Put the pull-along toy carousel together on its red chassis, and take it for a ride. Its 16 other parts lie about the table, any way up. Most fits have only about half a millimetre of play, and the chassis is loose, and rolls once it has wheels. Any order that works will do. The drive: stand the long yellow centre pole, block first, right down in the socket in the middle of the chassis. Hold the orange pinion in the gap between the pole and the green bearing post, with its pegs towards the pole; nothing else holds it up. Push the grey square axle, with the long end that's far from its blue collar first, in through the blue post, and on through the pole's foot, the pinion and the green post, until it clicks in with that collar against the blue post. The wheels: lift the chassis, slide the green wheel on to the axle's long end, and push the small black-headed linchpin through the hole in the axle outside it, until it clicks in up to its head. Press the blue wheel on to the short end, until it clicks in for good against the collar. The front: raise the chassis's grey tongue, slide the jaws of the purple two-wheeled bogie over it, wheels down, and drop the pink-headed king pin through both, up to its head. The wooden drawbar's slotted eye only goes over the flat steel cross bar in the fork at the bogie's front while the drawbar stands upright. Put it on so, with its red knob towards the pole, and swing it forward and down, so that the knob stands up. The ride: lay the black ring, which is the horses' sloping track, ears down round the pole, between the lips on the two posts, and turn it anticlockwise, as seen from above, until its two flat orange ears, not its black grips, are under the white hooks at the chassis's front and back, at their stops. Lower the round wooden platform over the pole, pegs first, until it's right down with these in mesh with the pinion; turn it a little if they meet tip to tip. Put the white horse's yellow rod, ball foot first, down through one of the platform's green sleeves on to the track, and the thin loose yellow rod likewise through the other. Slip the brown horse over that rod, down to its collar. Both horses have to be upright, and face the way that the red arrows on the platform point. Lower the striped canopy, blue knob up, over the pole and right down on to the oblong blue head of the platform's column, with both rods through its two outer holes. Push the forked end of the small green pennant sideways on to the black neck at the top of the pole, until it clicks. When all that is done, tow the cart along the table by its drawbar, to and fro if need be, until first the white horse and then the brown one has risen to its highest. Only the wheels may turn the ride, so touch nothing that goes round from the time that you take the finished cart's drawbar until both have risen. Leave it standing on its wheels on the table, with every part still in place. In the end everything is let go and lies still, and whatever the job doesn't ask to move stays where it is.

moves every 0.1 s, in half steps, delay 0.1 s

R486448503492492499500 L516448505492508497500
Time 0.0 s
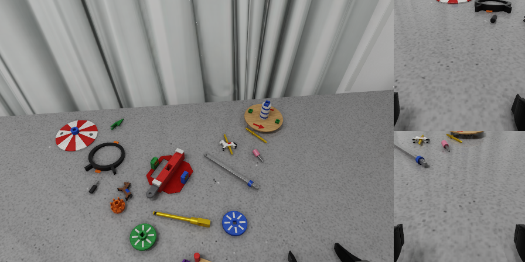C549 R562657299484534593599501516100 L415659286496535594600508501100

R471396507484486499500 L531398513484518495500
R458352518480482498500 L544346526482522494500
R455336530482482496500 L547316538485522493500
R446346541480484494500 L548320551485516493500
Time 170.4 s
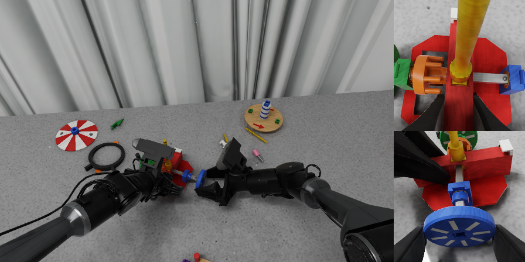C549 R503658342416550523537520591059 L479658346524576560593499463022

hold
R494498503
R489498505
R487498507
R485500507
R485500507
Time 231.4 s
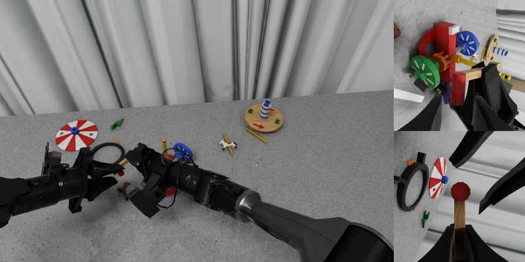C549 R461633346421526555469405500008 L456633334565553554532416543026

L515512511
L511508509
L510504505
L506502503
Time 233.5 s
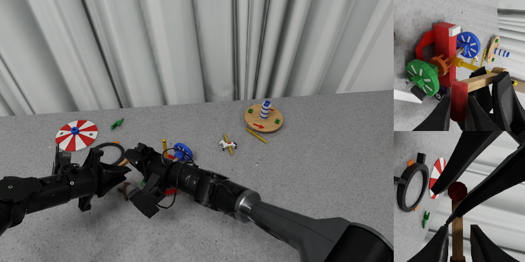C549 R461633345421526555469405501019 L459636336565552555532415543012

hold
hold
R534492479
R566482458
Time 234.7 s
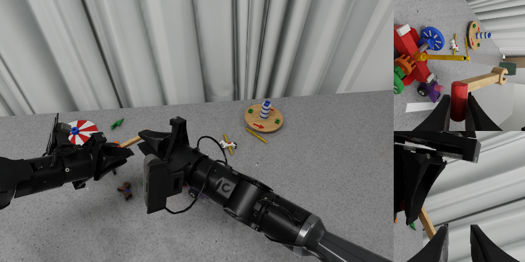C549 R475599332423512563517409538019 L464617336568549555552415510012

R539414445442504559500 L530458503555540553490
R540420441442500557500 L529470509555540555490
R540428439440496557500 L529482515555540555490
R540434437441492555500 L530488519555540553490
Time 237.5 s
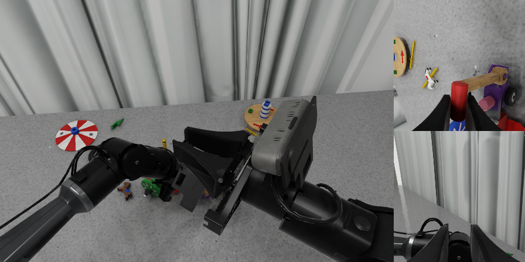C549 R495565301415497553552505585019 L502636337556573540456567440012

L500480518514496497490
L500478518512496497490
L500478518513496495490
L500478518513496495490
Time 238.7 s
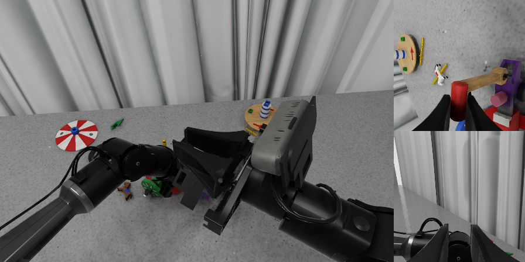C549 R495565301415497553552505585019 L502634339556570544456571444012

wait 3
L500504502
L500510502500498498490
L500516502
L500522502
L500522502
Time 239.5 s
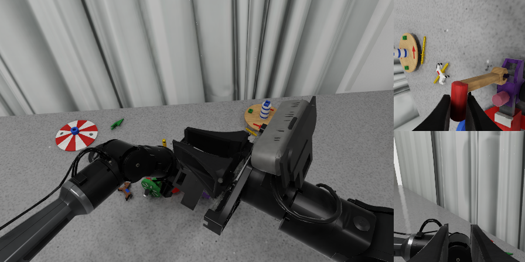C549 R495565301415497553552505585019 L502635340556569546458572444012

L500516500
L500512498
L500510498
L500510500
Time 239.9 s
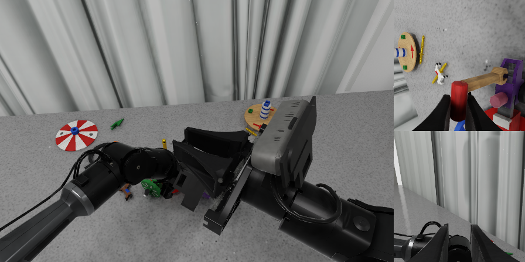C549 R495565301415497553552505585019 L502636340556569546458572445012

L500510498
L500508498
L500508500
L500506500
L500506500
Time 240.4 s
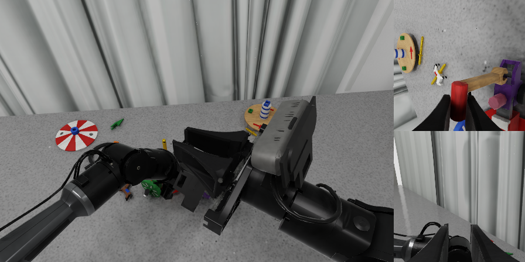C549 R495565301415497553552505585019 L502637340557569545458572444012

L498504502
L500504502
hold
hold
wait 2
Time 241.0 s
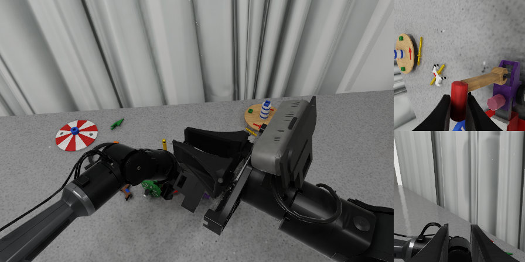C549 R495565301415497553552505585019 L502637339557569545457571444012

hold
hold
hold
L498500502500498500490
L498502502
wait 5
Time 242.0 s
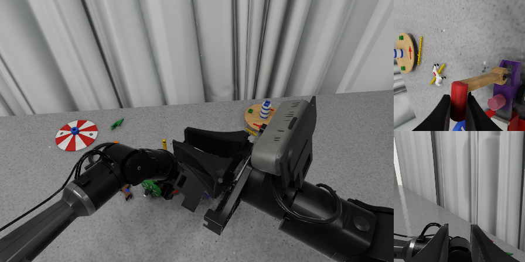C549 R495565301415497553552505585019 L502637340557569545458571444012

L498502502500498502490
hold
hold
hold
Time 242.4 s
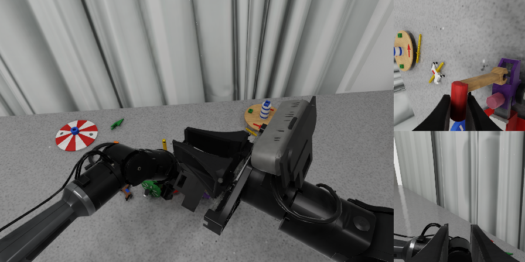C549 R495565301415497553552505585019 L502638340556569546458571443012

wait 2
L502506498
L502510498
L502514498
L502518498
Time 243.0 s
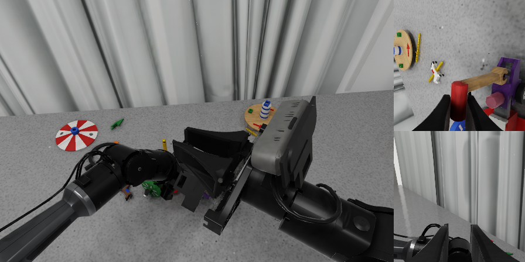C549 R495565301415497553552505585019 L502639340555569546458571443012

L502520498
L502518496
L504518496
L504518496
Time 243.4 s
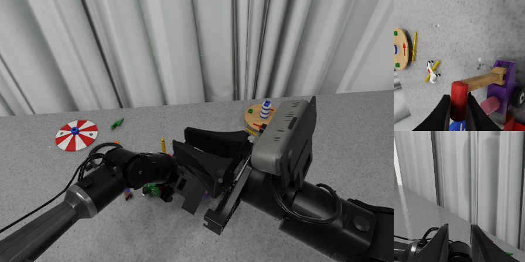C549 R495565301415497553552505585019 L501641340555570546458571443012

L504516496
L504510496
L504506496
L504504496
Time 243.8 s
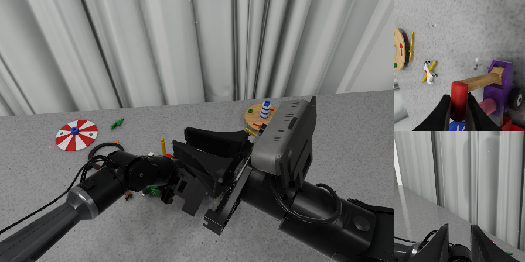C549 R495565301415497553552505585019 L501643340555569546458571443012

L504504496
L504504496
L502504496
L502504496
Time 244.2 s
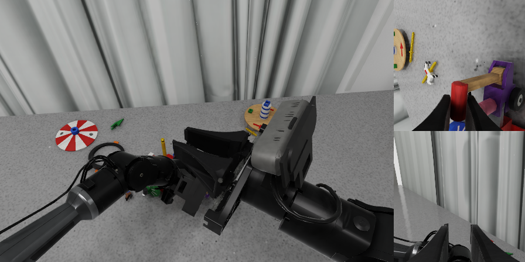C549 R495565301415497553552505585019 L502643340555569546458571444012

L502502498
hold
hold
hold
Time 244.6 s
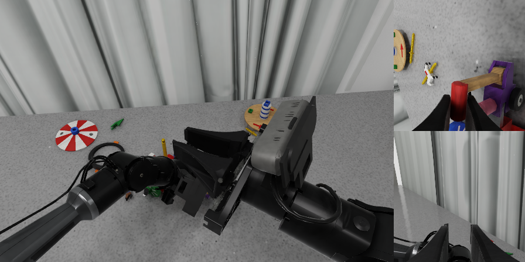C549 R495565301415497553552505585019 L502643340556569546458571443012

L504502496507500511490
L509500493512498519490
L509498493516496526490
L507500495518496528490
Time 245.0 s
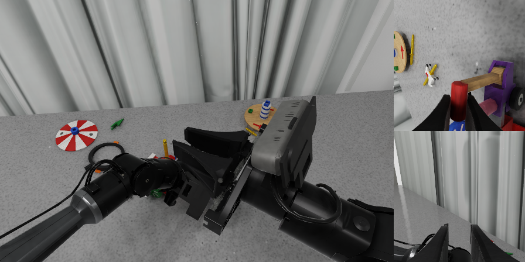C549 R495565301415497553552505585019 L504643339551570550453571448012

L504500498518496528490
L502502498516496526490
L502502498516496526490
L502502498518496526490
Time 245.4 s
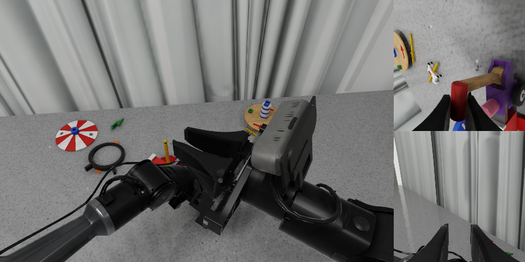C549 R495565301415497553552505585019 L506642337543571556446570453012

L502504498516496526490
L500504500518494528490
L500506502517494530490
L498506504517494530490
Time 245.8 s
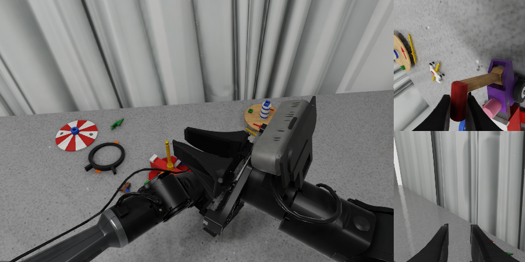C549 R495565301415497553552505585019 L508642335535570562438567459012

L496506504519494530490
L496506504521494532490
L493506505519494530490
L493506505521492530490
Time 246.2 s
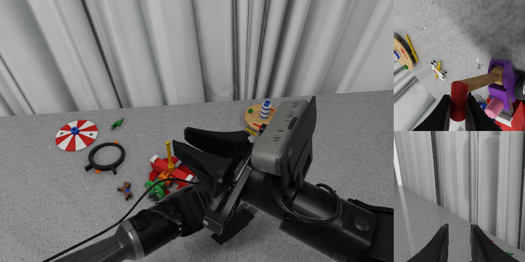C549 R495565301415497553552505585019 L511642333527568568429562465012

L491508507521492532490
L489506507521492532490
L489508509521492532490
L489508509523490534490
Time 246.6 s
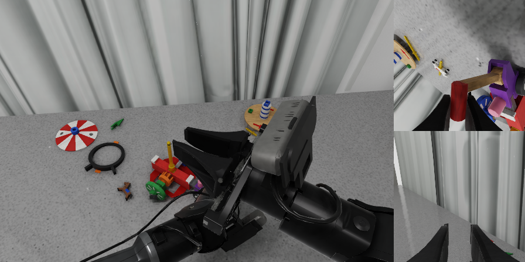C549 R495565301415497553552505585019 L513643332519565573422556471012

L487508509523490532490
L487508509525490532490
L487508509525490532490
L487508511523490530490
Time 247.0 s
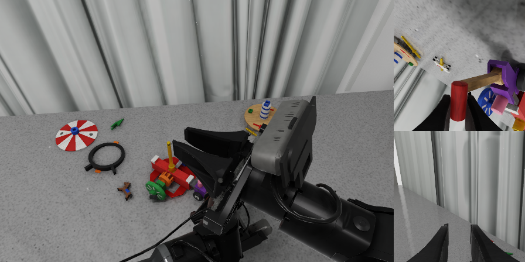C549 R495565301415497553552505585019 L515644331511560579415547476012

L483504512518490524490
L480502516513490515490
L478500516511490511490
L478500516511490511490
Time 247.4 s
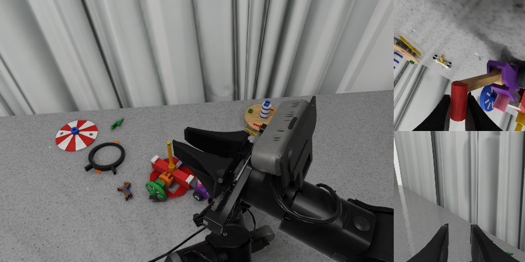C549 R495565301415497553552505585019 L516645330507557582412542478012

L478500516509492511490
L478500516509492511490
L478500516509492511490
L478500516509490511490
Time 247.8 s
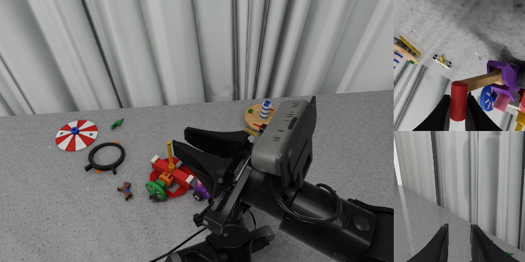C549 R495565301415497553552505585019 L516645330507556582412542478012

L481500514509492509490
L481500514507492507490
L483498512507492507490
L485498511505494507490
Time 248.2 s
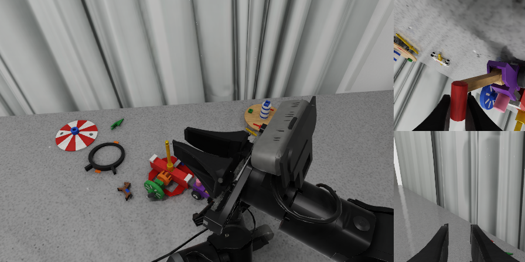C549 R495565301415497553552505585019 L515645331504555584411541477012

L487498507504496504490
L491498505
L494498503
L496498504
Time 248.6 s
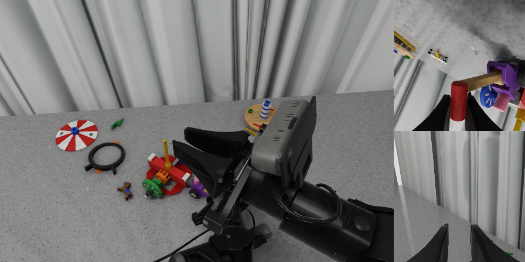C549 R495565301415497553552505585019 L514645332503554584411540477012

L496498504
L496498502
hold
hold
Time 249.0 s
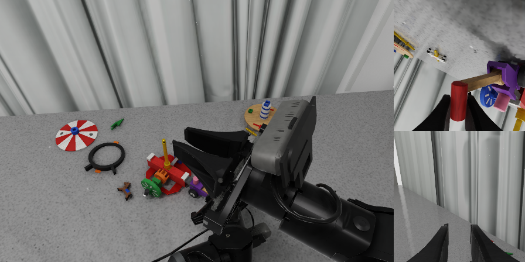C549 R495565301415497553552505585019 L513645332502553584411539477012

hold
hold
L504502496503506508509
L509506495506510517500
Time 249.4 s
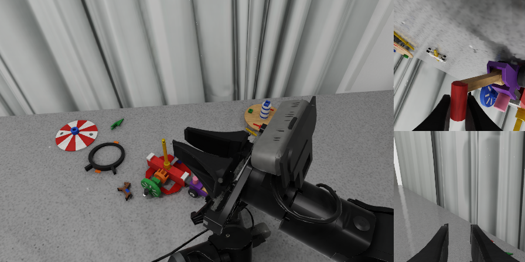C549 R495565301415497553552505585019 L513645332502553585411539477012

L511508493506512521500
L515510489506514523500
L517512490506514523500
L517512490508514523500
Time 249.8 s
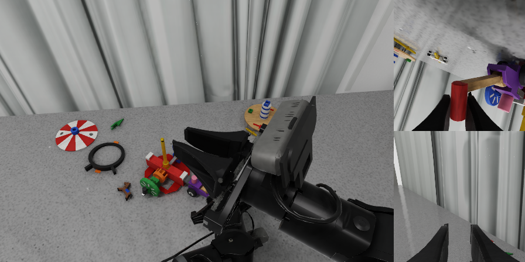C549 R495565301415497553552505585019 L514647332502551586406530484013

L513510489506512519500
L509504493505508513500
L507500495501504506500
L507498495
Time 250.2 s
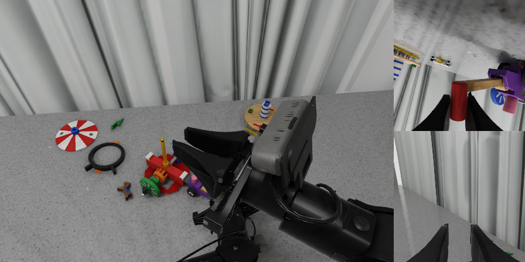C549 R495565301415497553552505585019 L515649331502549587404524488013

L507498495
L507496495
L505496494
L504494496
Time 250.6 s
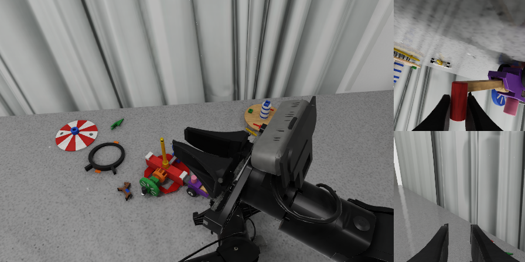C549 R495565301415497553552505585019 L515649331502549587403522489013

L502494498
L500494500
L500494500
L498494502
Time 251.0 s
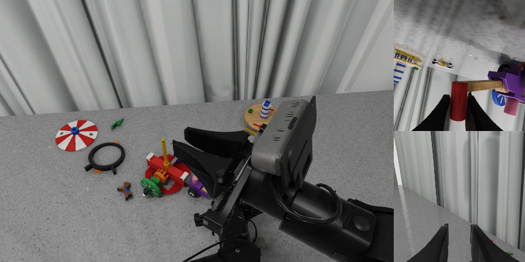C549 R495565301415497553552505585019 L516649330502549587403522490013

L498496502
L498496500
L498496500
L498496502
L500496500
L500496500
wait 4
L500498502502500500514
L500498500502500500512
